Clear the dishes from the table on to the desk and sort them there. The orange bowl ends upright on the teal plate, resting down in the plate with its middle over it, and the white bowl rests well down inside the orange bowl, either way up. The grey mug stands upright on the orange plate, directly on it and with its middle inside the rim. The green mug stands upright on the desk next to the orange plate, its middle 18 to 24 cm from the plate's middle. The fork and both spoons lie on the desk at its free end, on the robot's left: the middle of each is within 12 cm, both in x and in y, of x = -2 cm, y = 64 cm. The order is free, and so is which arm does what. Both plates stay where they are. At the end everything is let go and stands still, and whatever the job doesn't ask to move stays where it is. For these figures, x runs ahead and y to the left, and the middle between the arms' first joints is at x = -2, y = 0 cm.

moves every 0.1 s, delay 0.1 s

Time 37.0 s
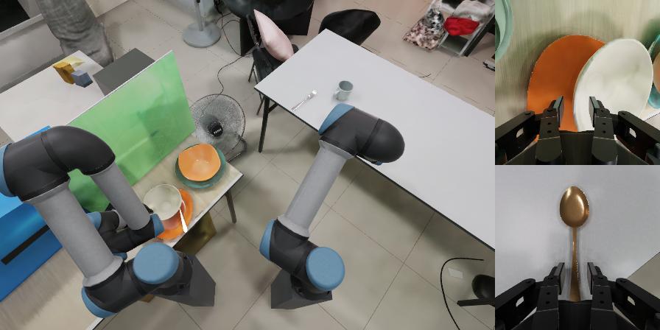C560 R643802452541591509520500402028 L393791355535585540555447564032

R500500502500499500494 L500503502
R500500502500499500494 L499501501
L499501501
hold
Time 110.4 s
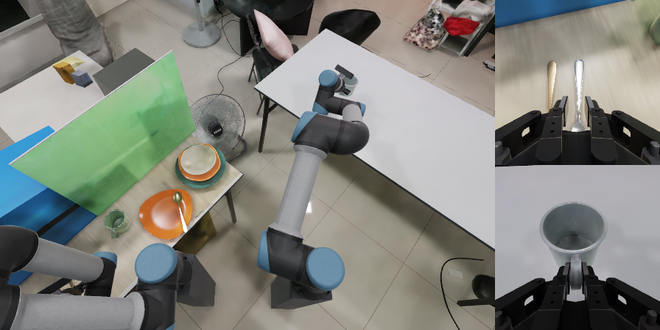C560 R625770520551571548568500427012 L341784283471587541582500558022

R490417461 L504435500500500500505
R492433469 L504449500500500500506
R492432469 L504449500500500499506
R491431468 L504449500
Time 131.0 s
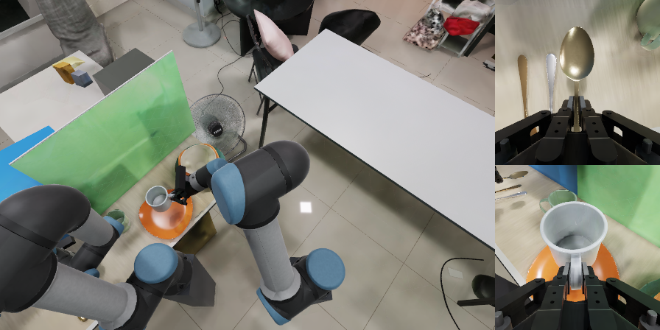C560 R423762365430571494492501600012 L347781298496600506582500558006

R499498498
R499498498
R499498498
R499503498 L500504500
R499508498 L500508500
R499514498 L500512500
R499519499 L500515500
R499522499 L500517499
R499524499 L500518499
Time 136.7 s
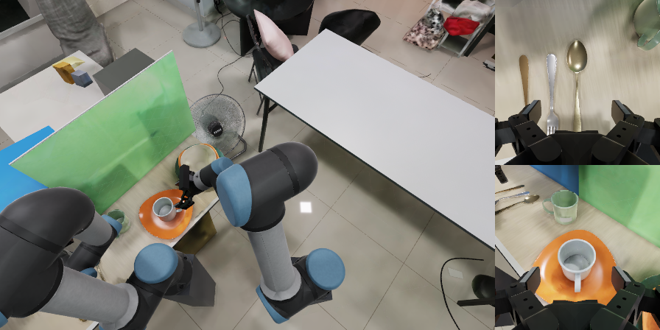C560 R427759365430571494492500600085 L347778298496600506582499558085

hold
hold
hold
hold
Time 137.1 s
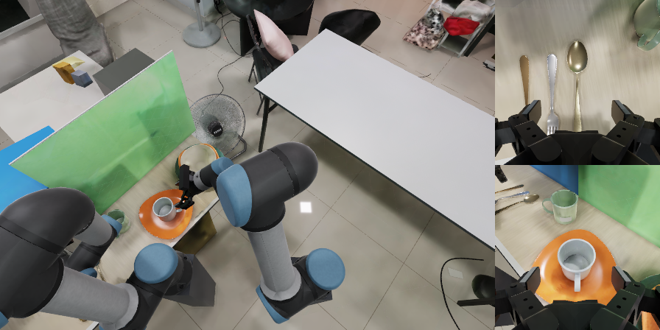C560 R427759365430571494492500600085 L347778298496600506582500558085

hold
hold
hold
hold
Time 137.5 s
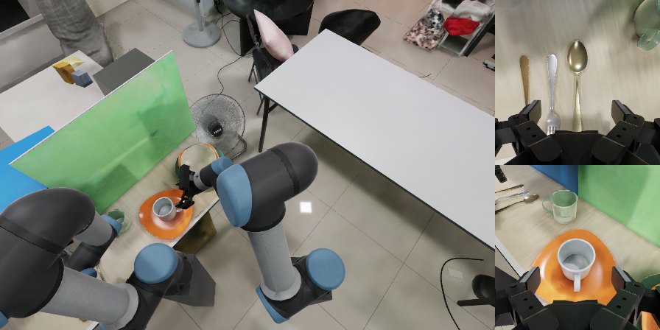C560 R428759365430571494492500600085 L347778298496600506582500558085

done
